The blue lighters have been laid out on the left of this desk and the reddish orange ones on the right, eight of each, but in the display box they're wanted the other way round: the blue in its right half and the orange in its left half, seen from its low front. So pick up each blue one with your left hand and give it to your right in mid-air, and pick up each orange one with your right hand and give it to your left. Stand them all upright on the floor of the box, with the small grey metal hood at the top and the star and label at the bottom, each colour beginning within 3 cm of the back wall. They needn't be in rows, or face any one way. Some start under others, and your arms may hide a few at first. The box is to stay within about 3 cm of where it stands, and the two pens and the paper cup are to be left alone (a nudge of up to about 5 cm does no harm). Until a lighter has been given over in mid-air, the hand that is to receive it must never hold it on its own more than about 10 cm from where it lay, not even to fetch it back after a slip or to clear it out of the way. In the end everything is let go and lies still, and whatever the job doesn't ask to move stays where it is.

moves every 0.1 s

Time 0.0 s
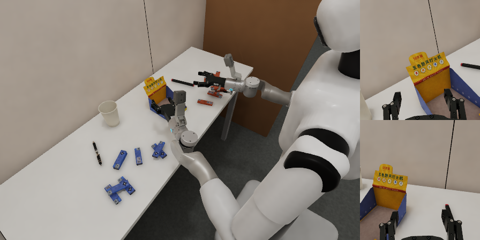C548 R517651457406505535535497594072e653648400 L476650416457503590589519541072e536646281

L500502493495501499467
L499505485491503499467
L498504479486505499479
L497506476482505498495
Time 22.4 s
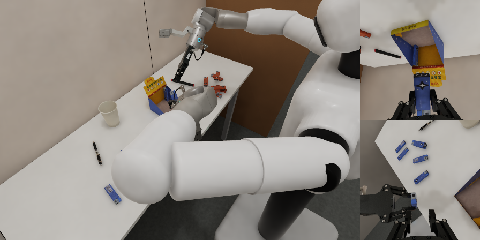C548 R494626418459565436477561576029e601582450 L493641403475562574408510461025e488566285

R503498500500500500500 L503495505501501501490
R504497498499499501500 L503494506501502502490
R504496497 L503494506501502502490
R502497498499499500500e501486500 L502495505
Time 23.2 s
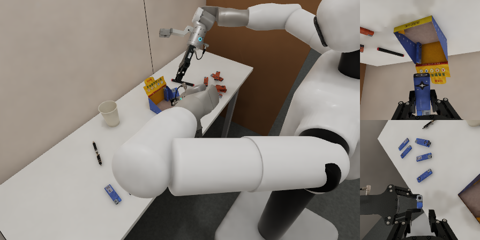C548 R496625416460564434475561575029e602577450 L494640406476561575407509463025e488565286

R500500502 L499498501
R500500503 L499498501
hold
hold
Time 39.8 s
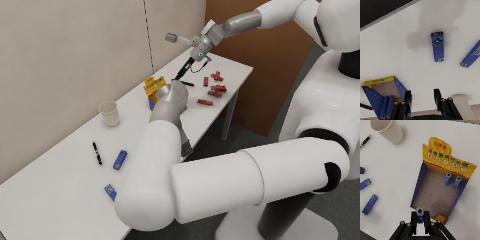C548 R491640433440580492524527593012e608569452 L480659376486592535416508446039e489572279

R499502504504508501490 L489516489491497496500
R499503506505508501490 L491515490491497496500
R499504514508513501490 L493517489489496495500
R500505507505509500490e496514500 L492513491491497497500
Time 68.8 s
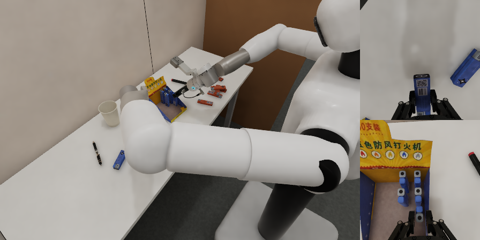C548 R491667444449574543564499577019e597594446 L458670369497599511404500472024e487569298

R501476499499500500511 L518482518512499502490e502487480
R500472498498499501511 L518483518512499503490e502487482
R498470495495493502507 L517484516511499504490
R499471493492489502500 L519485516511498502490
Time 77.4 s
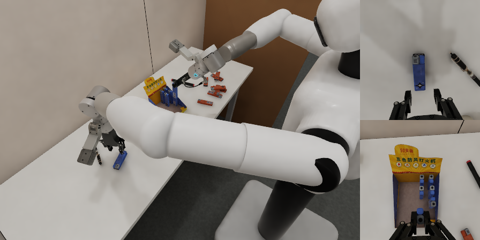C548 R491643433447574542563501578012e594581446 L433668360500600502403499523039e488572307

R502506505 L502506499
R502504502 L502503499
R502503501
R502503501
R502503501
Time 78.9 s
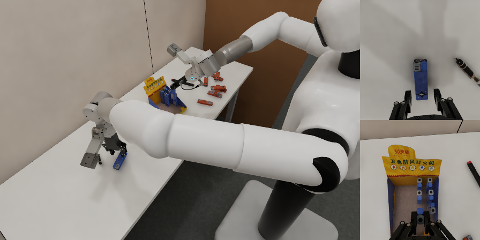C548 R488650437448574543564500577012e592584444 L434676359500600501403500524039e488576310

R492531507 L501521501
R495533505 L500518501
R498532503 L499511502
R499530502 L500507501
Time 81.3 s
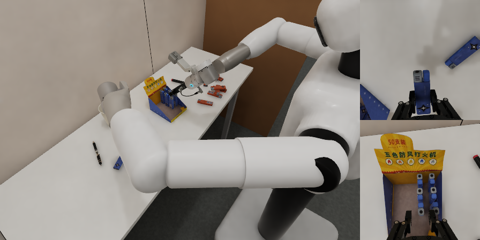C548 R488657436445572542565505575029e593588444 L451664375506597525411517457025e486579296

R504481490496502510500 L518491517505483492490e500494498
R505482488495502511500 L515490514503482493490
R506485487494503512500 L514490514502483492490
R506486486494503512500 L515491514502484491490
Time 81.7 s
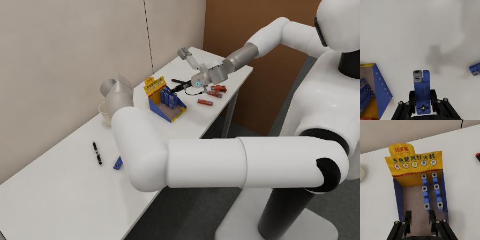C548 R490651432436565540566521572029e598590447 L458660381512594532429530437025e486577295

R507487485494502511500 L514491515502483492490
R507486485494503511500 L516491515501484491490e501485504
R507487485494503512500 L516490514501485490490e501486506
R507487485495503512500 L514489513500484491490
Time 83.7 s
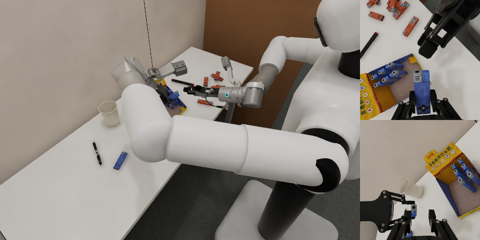C548 R503632409412525540544576548029e605607446 L487641407540580545537531412025e488570305

R501496496e512524494 L503496504499497497490
R503496497 L505495505499497497490
R503493496498501502500 L505495505499497497490e501493503
R502492495e507518492 L505494505499497497490e502492504
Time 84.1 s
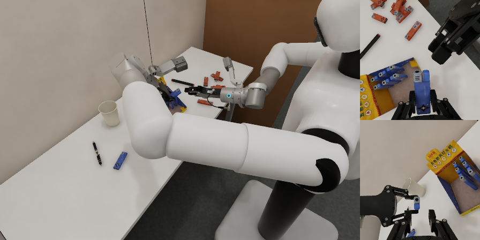C548 R505631408412524540543577547029e608613444 L489639409542579545542527413025e488570307

R501495497e510523491 L501497502
L500498501
R500497501
R499496501
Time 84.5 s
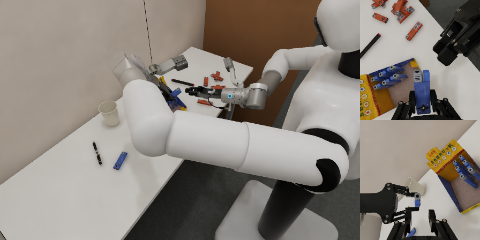C548 R505631407412525540543578546029e611618442 L490639409542579545543527414025e488569307

R499496501
R499497501
R499498501
hold
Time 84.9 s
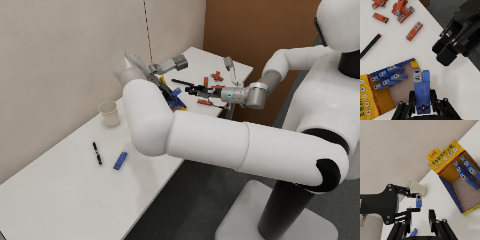C548 R505630407412524540542578546029e611618442 L490639409542579545543527414025e488569307

hold
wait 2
R495501502
R490503504
R485503506e500512492
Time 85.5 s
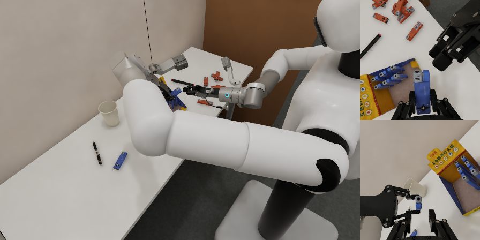C548 R502631408411524540542578546029e610619442 L490639409542579545543527414025e488569307

R483503507501501501500e500514490
R486506507
R488505505
R492503504
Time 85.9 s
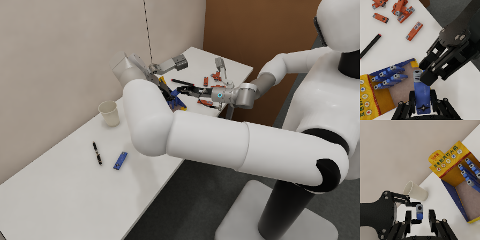C548 R497633411412523541542578546029e610622439 L490639409542579545543527414025e488568307

R495501502 Le501493502
R497500501500500500471 Le502493502
R498499500500500500471e502506496
R499499500500500500483e502506496
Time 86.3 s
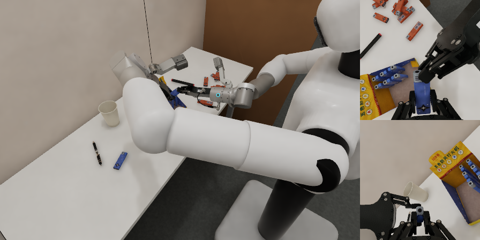C548 R495633411412523541542578546011e610623439 L490638409541579545543527414024e489567307

R500501500499500500489
R500500500499500500489
R500500500500500500489
L500499500500500500516
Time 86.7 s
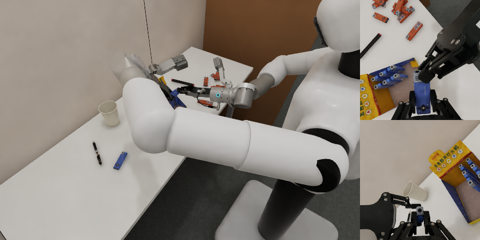C548 R495633411412524541542578546011e610623438 L490639409541579545543527414025e489567307

L500499500500500500516
L496493496500500500514
L492486492
R503500502 L483485485500498500500
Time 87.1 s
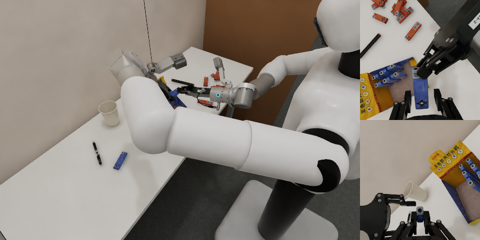C548 R496633411412523541542578546011e610623438 L488636407542579545543526414039e489565306

R506500504 L477487480499497500500
R506502507501500499490e511504501 L474498477497495501500e500492487
R505503508501499497490e511504502 L473508477496493502500e500493489
R504504508502498494490 L473514476494491503500
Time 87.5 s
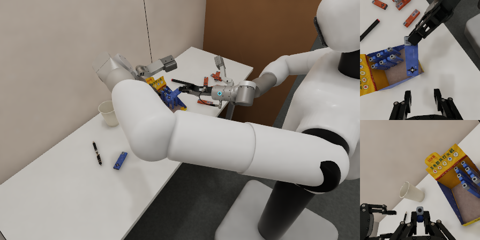C548 R498634414412526540545576547012e613623440 L478636398537582544549523416039e488563301

R503503508503498493490 L474516477492490502500
R502502509504498492490 L476516478492490502500
R502502510505497490490 L474517477492489503500
R502501510505497489490 L474517477493489503500
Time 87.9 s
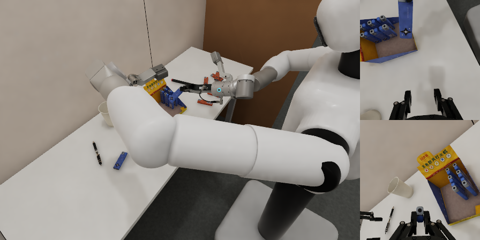C548 R499636417415536539553566553012e614619443 L468643389528588539560516422039e488563298

R501501510505497490490 L476517478493489502500
R501501509505497490490 L476517477492489502500
R502502510505497489490 L475517477492489502500
R501501511505497490490 L474517477492489503500
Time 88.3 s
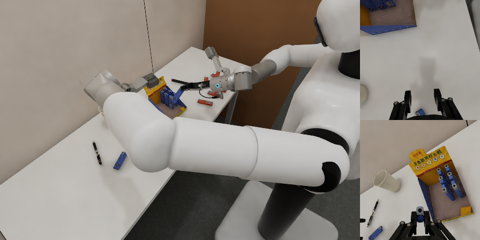C548 R500638420420547537560553560012e614614446 L459649380520592533571509430039e488564297

R500501512506497490490 L474518477492489503500
R501502511506497489490 L475518477492489502500e498511498
R501501511505498489490 L475518477492490502500e498513499
R501501511505498489490 L477517479493489502500
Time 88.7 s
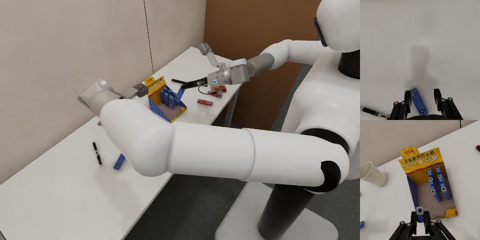C548 R501640425427557538565538566012e612609447 L448656371512596524580505441039e487567297

R500502510505497490490 L476517478493489502500
R500502509505497490490 L477518478492490502500
R500502509505497490490e490478505 L478518478492490502500
R499500505503498494490e492478505 L487512487495494502500
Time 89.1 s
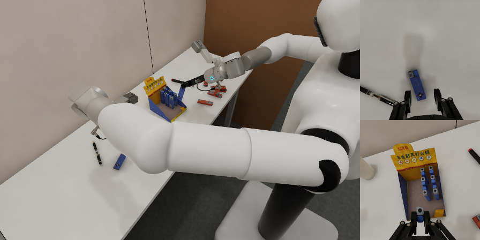C548 R501641428434565539566525571012e609604449 L440663363506599515588502452039e487569299

R501502507505498493490 L489511488495493502500
R502506507505497491490 L488511489494492502500
R501505505503498493490 L491510490495494501500e499511504
R502505505503498493490e492479502 L493509493495494501500e499510504
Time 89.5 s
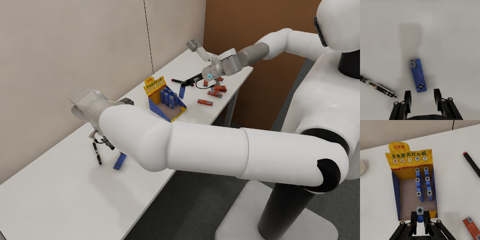C548 R501642430440569540566515574012e607599449 L436667359503600508592501460039e487572301

R502506505504497492490e491474503 L495508495496492501500
R501502507505498493490 L495508495496494501500
R501504506503498494490 L497507497496495501500
R502506506502498494490 L499508498496495501500
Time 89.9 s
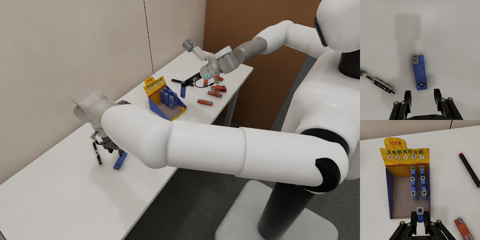C548 R501643433445572541565506576012e604592450 L434669358501600503595500468039e487574304

R502506506502499495490e494479501 L499508499497496501500
R502505506502499496490e495477501 L499508498498497501500
R501503509503499497490 L499508498498497501500
R502504505 L500506499
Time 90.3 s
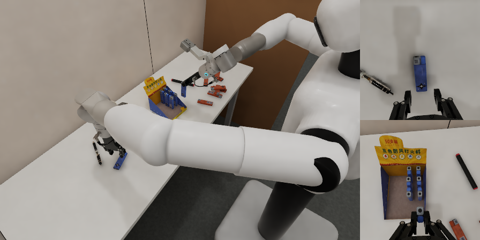C548 R502644435448574542564501577012e603586450 L434672358499600500596501471039e487575306

R502504502 L500503499
R502504500
R502504500
R502504500
R502503500
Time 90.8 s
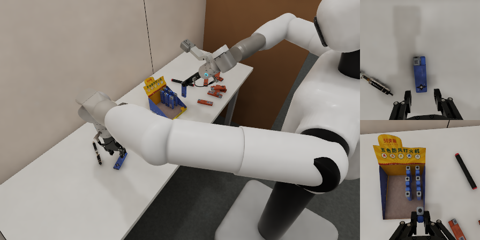C548 R502644435448574542564501577012e603586450 L434672358499600500596501472039e487576306

R501502500
hold
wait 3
R496507503 L500507500
R493513506 L500514501
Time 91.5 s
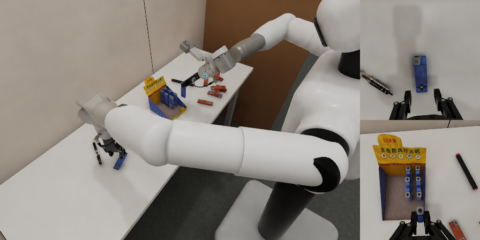C548 R501646436448574542564501577012e603587450 L434674357499600499596501472039e487577306

R491523509 L501520502
R490528509e491503495 L501523503500499499500
R493531507e491504495 L501522502
R496530506 L501518502
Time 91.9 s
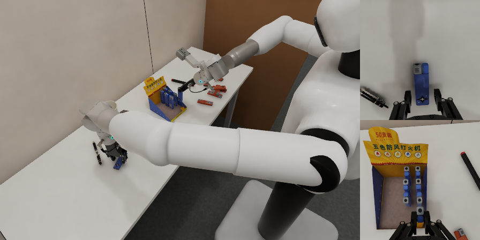C548 R497656439448574542564501577012e600589449 L434683357500600499596500474039e488582309

R498530504 L501512503
R500530502 L501507503
R500522501 L501503503501501500460
R500515500 L501501503501501500460
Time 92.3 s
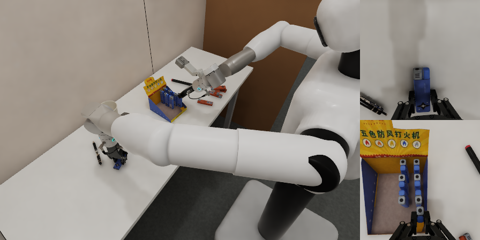C548 R497666440448574542564500577012e599593447 L434686357500600499596500473025e488585311

R499509500 L501500502500500500474
R500507500 L501500502500500500476
R500504500e496495499 L501500502500500500476
R500503500e496493499 L501500502500501500476
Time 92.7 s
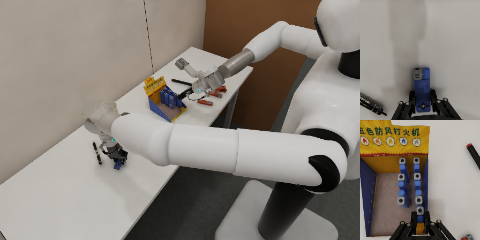C548 R496668440448574543564501577012e598593447 L434686358500600499596500473024e488584310

R501502499 L500491501
R501502499 L500482500
R501502500500500499514 L502472503501500500490
R502502500500500499507 L505469506502502500490
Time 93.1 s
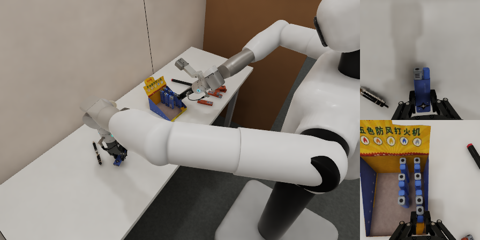C548 R496668440448574542564500577016e598592447 L435678359500600500596500472024e488580308

R501501500500500499505 L512471512504505499490
L517476516505506499490
R500492499 L521481520507508498490
R501484499e500487502 L522483522508510498490
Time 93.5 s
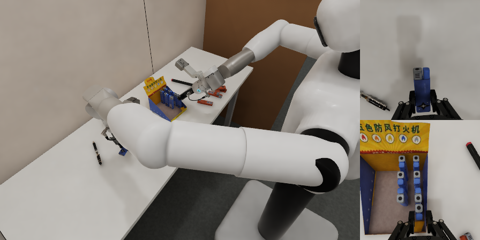C548 R497667439449575542564500577019e598591447 L443670366503600508593500462024e487573303

R500476498500500502511e502484504 L522484522509511498490
R501473499501500502511 L523484523509512498490
R503475494499501504507 L523485523509511497490
R501474490497502507500 L523485523509511497490
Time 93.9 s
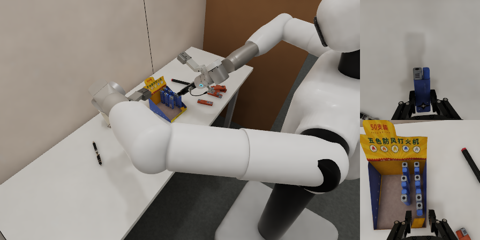C548 R498658438447573543565503576029e600586449 L453664375509598519585502447024e487571300

R501475486495503511500 L523486522509511498490
R501476484494503514500 L523486522509511498490
R503479482492504516500 L523485522508511498490
R503481481492504517500 L522485522508511498490
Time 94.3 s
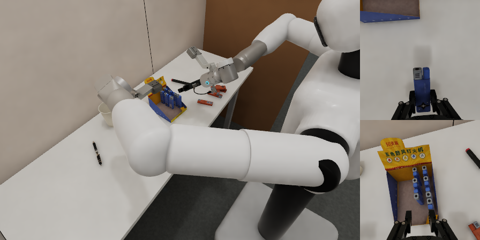C548 R499649432435564540567523571029e605588451 L462659384516594529576507435024e487570299

R503482479492504518500 L523484522509512497490
R504483478491504518500 L524484522509512497490
R504484479491504517500e505507501 L523484521509511498490
R504484480492504517500e501506499 L524484521508511498490
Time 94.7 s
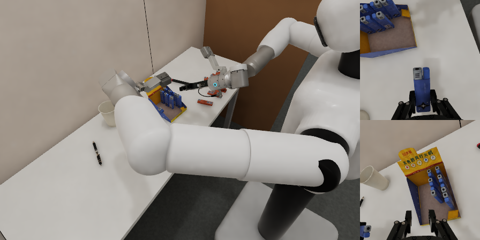C548 R500642424422550539562548562029e608592451 L472652393525589538564514425024e487570299

R505486479493504516500 L523483521508511497490
R506489477492504516500 L523483522509512497490
R506490478492503515500 L521483521508511498490
R506493480493503513500 L519485518507509498490
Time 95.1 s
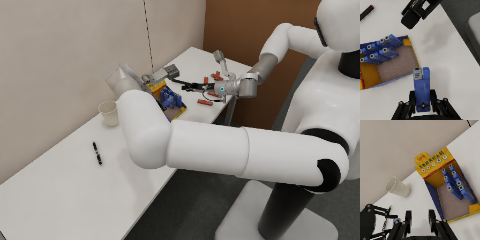C548 R502635417415534539551568553029e606596450 L481645401535583543552521417024e487570302

R504495486496502509500 L513489512505506498490
R504497487497501505500e501519495 L510492509503504499490
R503495489497501504500e504523494 L510492509503504500490
R502495490496501504500 L510491509503504500490
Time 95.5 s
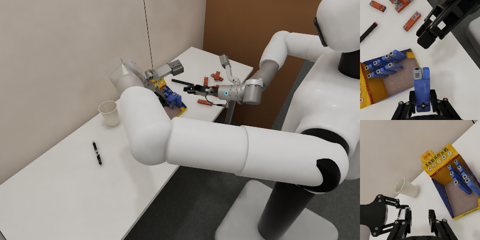C548 R504634412413528540546574549029e606603448 L486642405539580545547525415025e488570304

R501494492498501504500 L508492508502503499490
R501494493498501504500e504520494 L506493507
R500497495e509524494 L502497504e502493504
R501498498 L502497503501501500490e502492504
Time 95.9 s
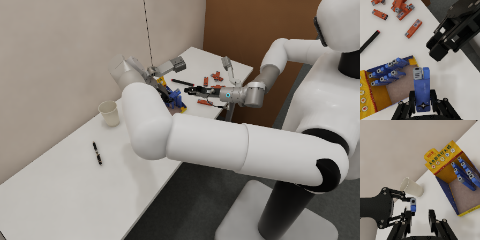C548 R504633409412526540544576547029e607609446 L488640408541579545545525414025e488569306

R501494497499501502500 L501497502
R501492495499501503500e506520492 L503496503
R501494494e508525490 L504496504501501500490
R501498497 L503497503
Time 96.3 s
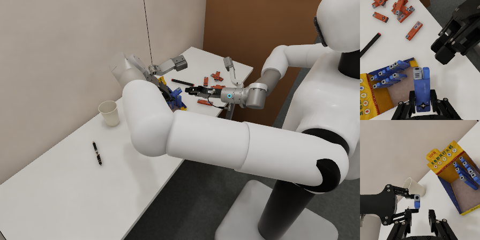C548 R505631407412524540543577547029e609615443 L490639409542579546544526414025e488568307

R499497499 L501498502
R499496500e503506497
R499496501e503506497
R499497501
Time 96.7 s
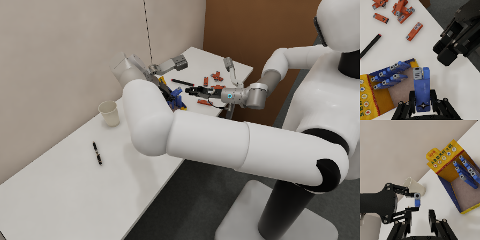C548 R505631407412525540543577546029e610617442 L490639409542579546544527414025e488568307

R499497501
R499497501
R499498501
hold
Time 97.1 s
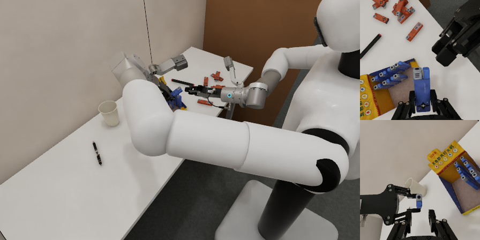C548 R505630407412524541542578546029e610617442 L490639409542579546544527414025e488568307

hold
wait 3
R496501502
R491502505
R487502507e502511494
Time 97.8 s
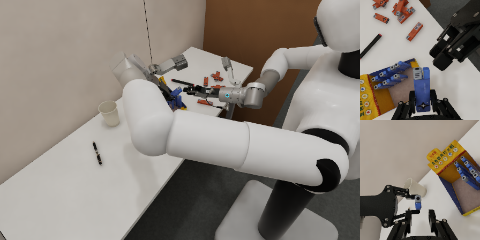C548 R502631408412524540542578547029e610618442 L490639409542579546544527414025e488568307

R484501508e502512493
R487505507
R489504506
R493503504 Le502494503
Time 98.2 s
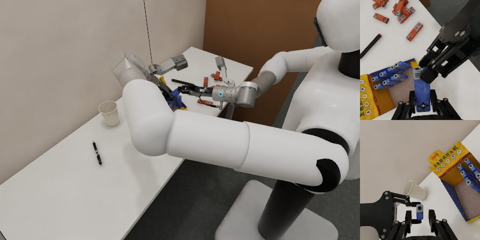C548 R497632411412524540542578546029e610620440 L490638409542578546544527414025e488568307

R495501502 Le502493503
R497500501500500500471 L498502498
R499500500500500500471e503506496
R500500500500500500483e503506497
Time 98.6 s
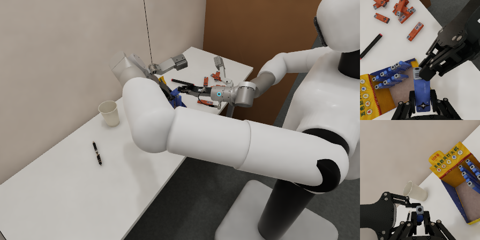C548 R496632411412524540542578546011e610621440 L489638409542579546544527414025e489567307

R500501500499500500489
R500500501500500500489
R500500501500501500489
L500499500500500500516
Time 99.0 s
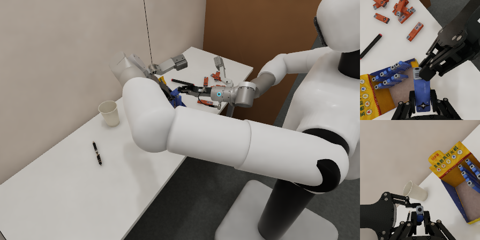C548 R496632411412524541543578546012e610622439 L489638409542578546544527414025e489566307

L500500499499500500516
L498496497500500500513
L496492496
R503500502 L494490495
